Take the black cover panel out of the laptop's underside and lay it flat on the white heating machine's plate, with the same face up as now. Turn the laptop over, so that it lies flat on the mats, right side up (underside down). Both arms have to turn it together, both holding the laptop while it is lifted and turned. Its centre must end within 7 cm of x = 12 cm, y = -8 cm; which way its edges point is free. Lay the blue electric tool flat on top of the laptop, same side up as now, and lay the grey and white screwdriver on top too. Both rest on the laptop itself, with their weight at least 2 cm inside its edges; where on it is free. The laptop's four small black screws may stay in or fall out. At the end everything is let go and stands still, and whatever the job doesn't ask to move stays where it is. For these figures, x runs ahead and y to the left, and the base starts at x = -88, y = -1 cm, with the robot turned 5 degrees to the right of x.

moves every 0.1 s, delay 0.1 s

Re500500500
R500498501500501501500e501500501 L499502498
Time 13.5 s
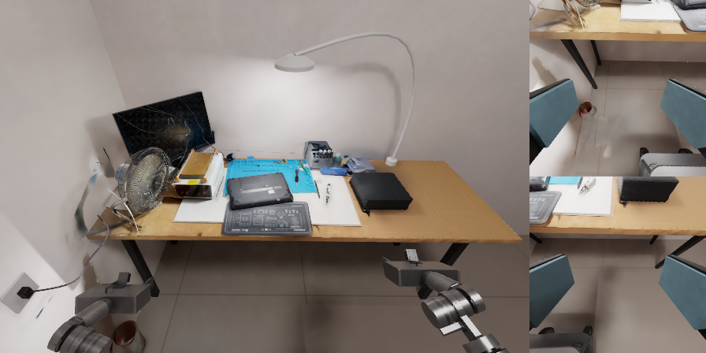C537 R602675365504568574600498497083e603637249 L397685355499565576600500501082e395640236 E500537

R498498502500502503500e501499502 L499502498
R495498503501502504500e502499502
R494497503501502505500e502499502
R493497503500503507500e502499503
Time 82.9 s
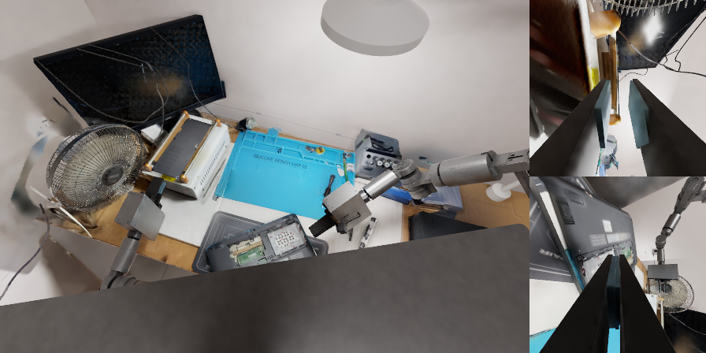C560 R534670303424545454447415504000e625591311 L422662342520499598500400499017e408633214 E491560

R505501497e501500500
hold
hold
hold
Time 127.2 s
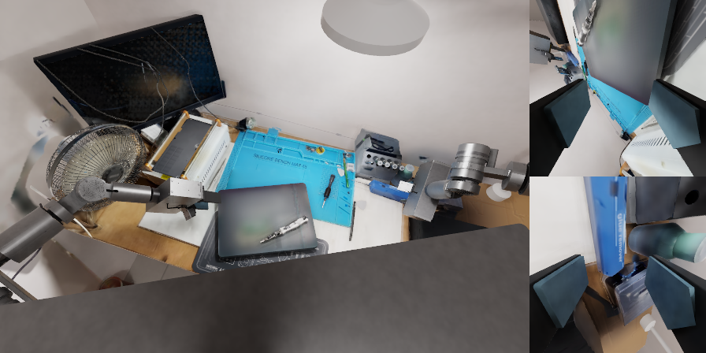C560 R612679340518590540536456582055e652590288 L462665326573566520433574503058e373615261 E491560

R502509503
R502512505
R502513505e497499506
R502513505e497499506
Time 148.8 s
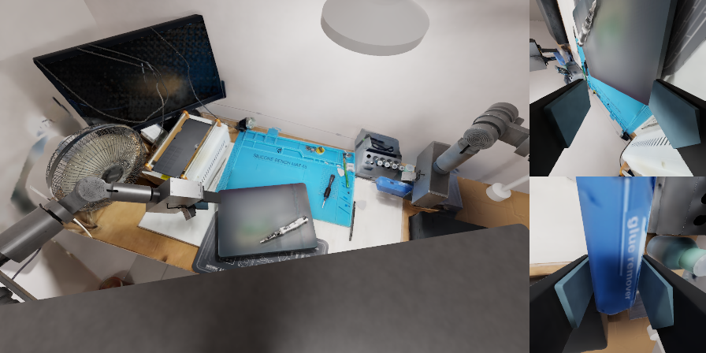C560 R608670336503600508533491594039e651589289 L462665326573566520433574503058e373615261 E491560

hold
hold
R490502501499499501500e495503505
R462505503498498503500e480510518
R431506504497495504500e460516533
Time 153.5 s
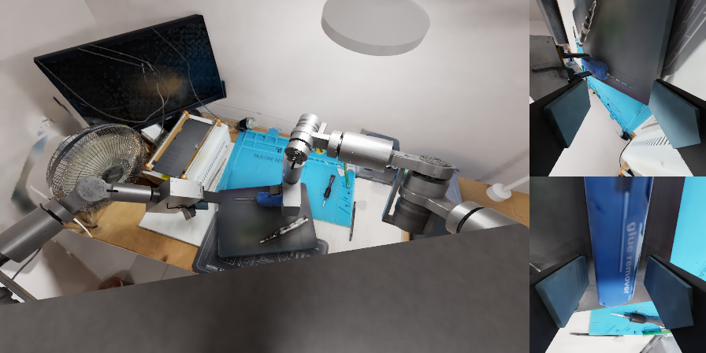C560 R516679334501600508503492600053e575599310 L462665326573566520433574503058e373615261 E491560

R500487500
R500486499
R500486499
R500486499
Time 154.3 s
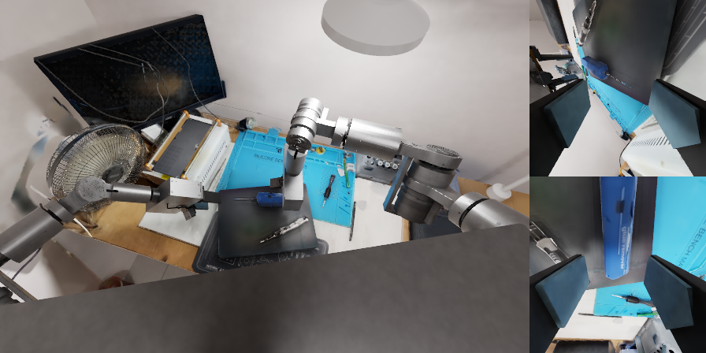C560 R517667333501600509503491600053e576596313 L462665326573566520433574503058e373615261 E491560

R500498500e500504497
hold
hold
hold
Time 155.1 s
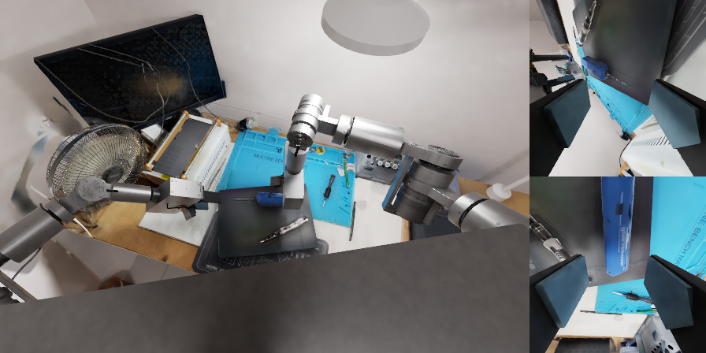C560 R517666334500600508504492600053e577596313 L462665326573566520433574503058e373615261 E491560

hold
hold
hold
hold
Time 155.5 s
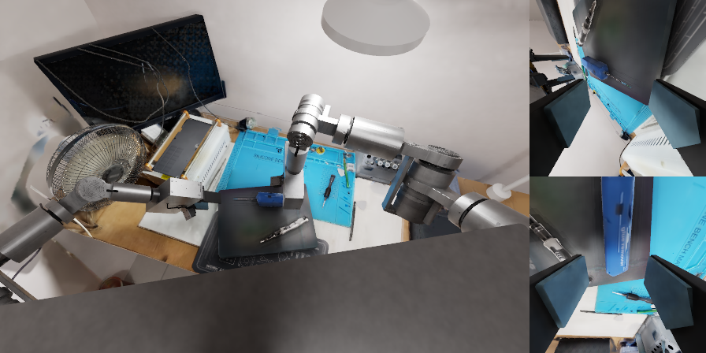C560 R517666334500600508504492600053e577596313 L462665326573566520433574503058e373615261 E491560

hold
hold
hold
hold
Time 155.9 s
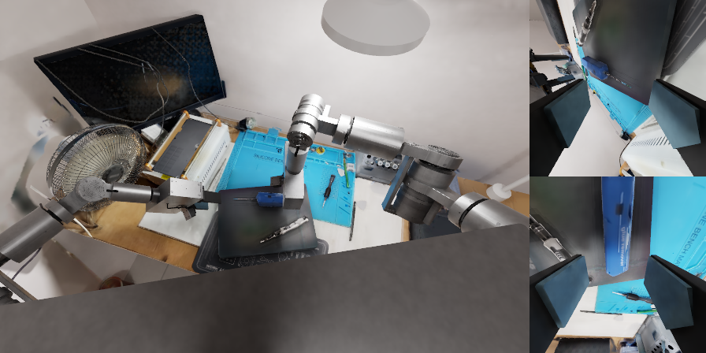C560 R517666334500600508504492600053e577596313 L462665326573566520433574503058e373615261 E491560

done
